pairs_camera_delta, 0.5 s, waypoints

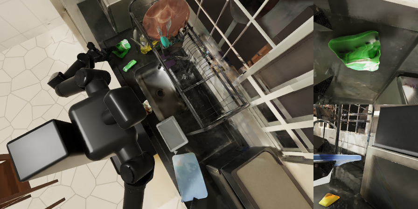R 226 564 953, 39 -82 42, 9 49 87, 11. L -342 -429 1360, 43 -33 84, 55 -64 -53, 83. Camera 1310, 0 -24 -97

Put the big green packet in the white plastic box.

R: position x=+0 y=+0 z=+0 grip=-11 | L: position x=-20 y=-16 z=+9 rotation rx=-3.1 ry=+0.6 rz=-5.1 grip=-1
